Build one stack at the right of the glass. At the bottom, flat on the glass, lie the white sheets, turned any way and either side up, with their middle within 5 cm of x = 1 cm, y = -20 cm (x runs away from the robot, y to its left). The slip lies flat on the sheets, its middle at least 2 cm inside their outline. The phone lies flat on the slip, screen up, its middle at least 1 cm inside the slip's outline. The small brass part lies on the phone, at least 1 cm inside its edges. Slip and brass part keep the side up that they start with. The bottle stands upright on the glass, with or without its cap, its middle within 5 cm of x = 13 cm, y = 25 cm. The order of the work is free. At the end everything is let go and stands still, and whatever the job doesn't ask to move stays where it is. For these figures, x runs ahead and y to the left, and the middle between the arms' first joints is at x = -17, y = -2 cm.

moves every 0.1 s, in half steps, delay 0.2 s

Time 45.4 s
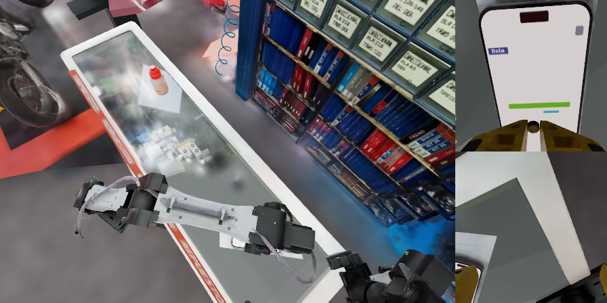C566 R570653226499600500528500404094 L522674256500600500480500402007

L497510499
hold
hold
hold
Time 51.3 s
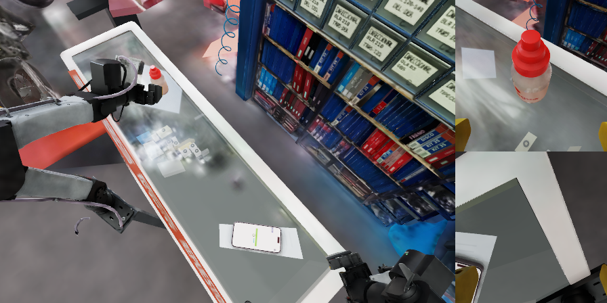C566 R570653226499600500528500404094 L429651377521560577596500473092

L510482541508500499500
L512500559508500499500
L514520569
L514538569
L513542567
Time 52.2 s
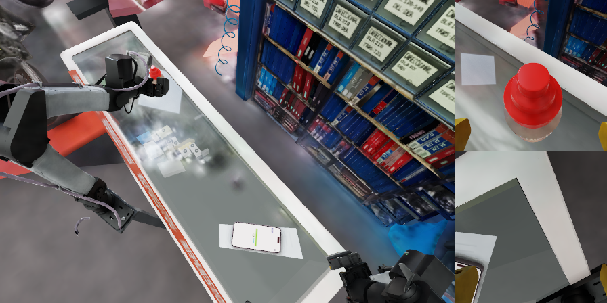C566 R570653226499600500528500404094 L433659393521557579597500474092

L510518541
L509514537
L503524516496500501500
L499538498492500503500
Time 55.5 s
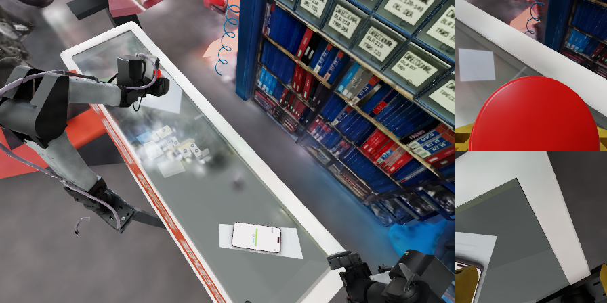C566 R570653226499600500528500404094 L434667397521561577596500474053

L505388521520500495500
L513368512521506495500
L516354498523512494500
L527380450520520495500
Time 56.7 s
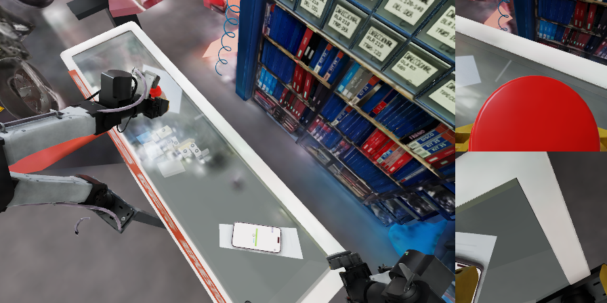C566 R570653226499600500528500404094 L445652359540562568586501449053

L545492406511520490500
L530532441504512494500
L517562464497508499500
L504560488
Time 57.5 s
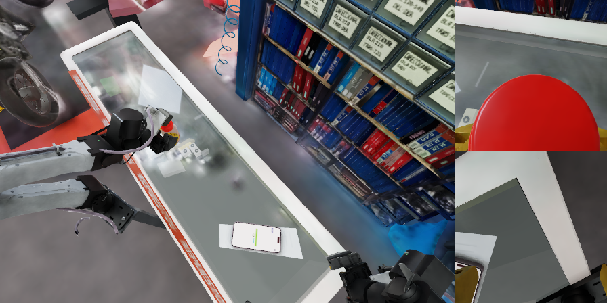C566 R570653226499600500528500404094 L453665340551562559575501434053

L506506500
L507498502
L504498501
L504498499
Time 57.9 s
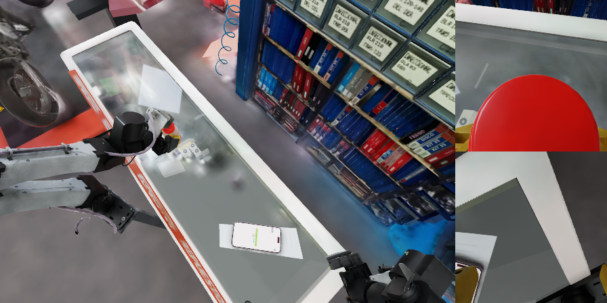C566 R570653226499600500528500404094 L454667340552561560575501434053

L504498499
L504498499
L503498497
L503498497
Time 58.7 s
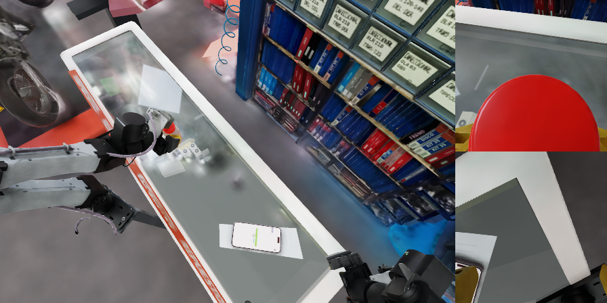C566 R570653226499600500528500404094 L454667340552560560575500434053

L500498500500500500540
L500498500500500500540
L500498500500500500523
hold
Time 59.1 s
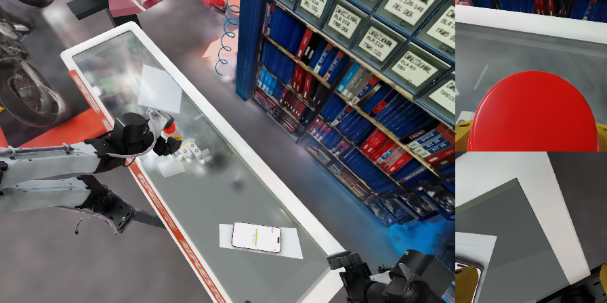C566 R570653226499600500528500404094 L454667340552560560576500434092

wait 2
L504464505505500496500
L508430510510500492500
L507416508510500492500
L505414507508500493500
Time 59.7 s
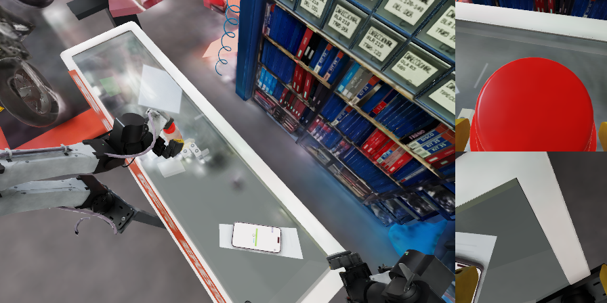C566 R570653226499600500528500404094 L453666338552561560576500434092

L494414494500500500500
L486406486497500503500
L490378489497500503500
L490364491497500503500
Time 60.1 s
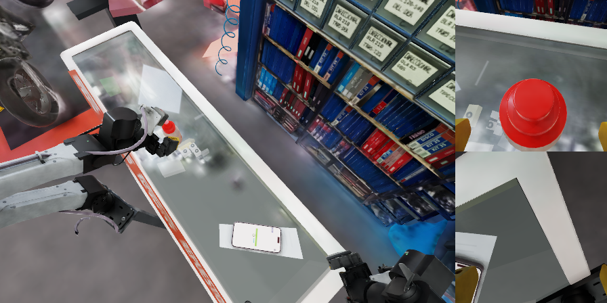C566 R570653226499600500528500404094 L450656335550565557576500435092

L497378497493500509500
L498398501488500513500
L502422506491500510500
L505440509494500506500
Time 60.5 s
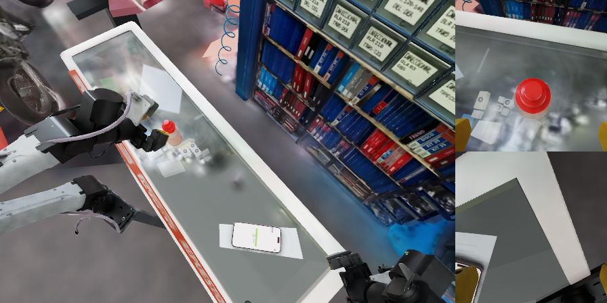C566 R570653226499600500528500404094 L447638331545573551576500435092

L503474508
L503496508499500503500
L502504506
L502504506
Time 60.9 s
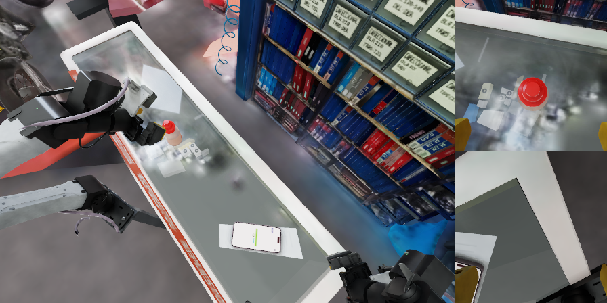C566 R570653226499600500528500404094 L447634331542577548576500435092

L502502506
L502502506
L502502506
L502500506
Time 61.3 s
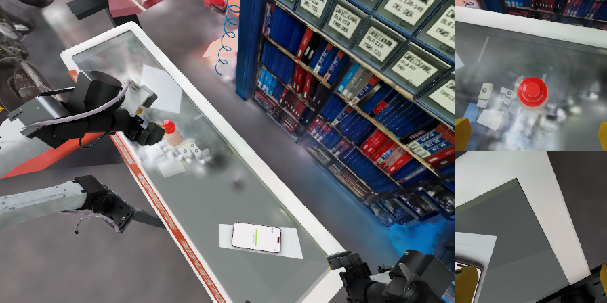C566 R570653226499600500528500404094 L447635331541578547576500435092

L501496504
L501494504
L501494504
L501494504
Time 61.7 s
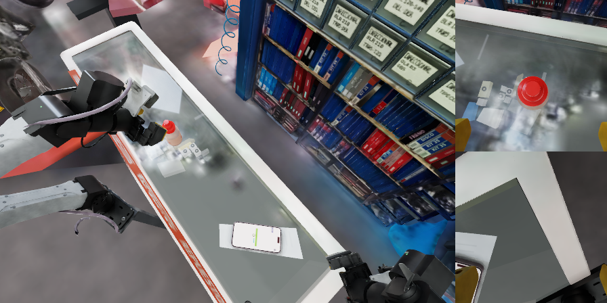C566 R570653226499600500528500404094 L447636331541579547575500434092

L501494504
L501494502
L501494502
L501494502
L501494502
L501494502
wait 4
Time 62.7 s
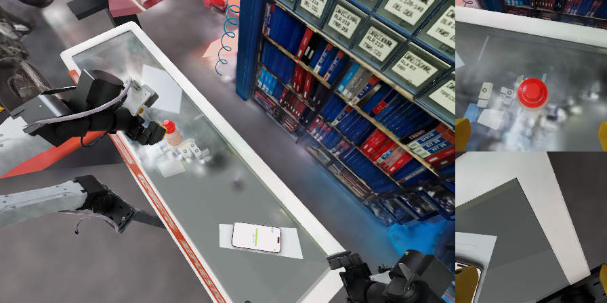C566 R570653226499600500528500404094 L447635332541578547575500434092

hold
hold
hold
hold
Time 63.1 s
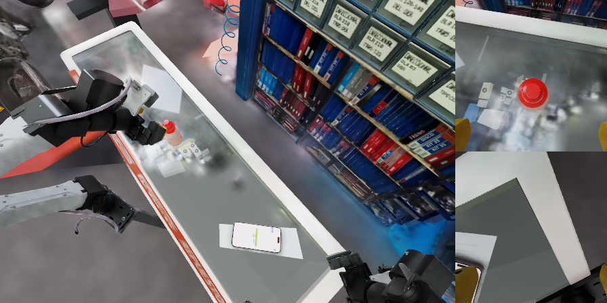C566 R570653226499600500528500404094 L447635332541578547575500434092

hold
hold
hold
hold
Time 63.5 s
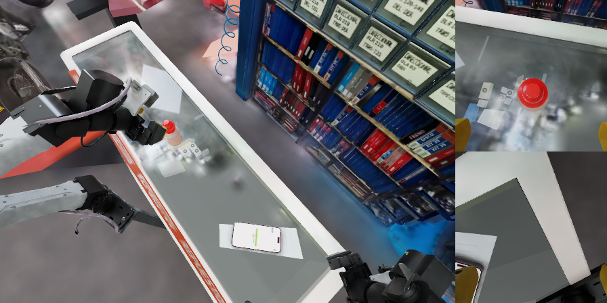C566 R570653226499600500528500404094 L447635332541578547575500434092

hold
hold
hold
hold
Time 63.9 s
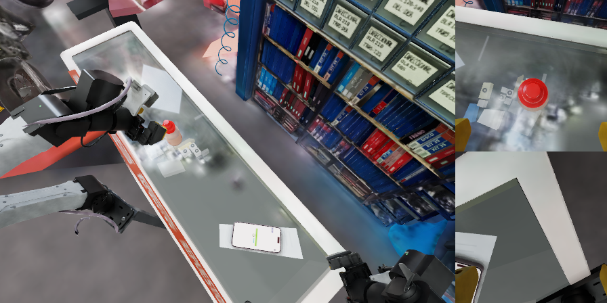C566 R570653226499600500528500404094 L447635332541578547575500434092

done
